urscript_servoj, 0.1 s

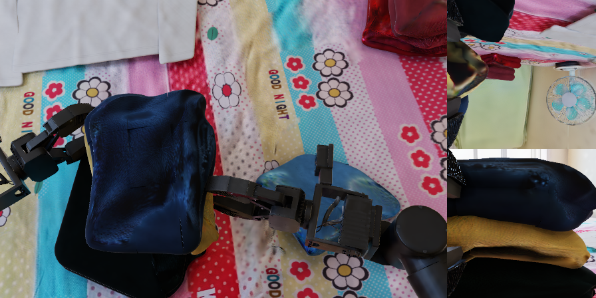R joints -6 -28 17 -94 -112 53 0, 402 6 144, 34 93 -11, -3 -10 -99, 53. L joints -40 31 -10 -39 82 69 -38, 571 207 130, 56 -83 -8, 5 -7 100, 59. Camera 155 2 819, 44 -4 -90, -8 -100 0
servoj([-0.1061, -0.4927, 0.2887, -1.6423, -1.9577, 0.9254, 0.0080]) # right
rq_move(90) # right
servoj([-0.6961, 0.5383, -0.1804, -0.6759, 1.4252, 1.1985, -0.6667]) # left
rq_move(72) # left

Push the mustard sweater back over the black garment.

servoj([-0.1077, -0.4897, 0.2908, -1.6430, -1.9615, 0.9285, 0.0101]) # right
rq_move(93) # right
servoj([-0.6765, 0.5380, -0.1660, -0.7048, 1.4429, 1.1994, -0.6333]) # left
rq_move(31) # left
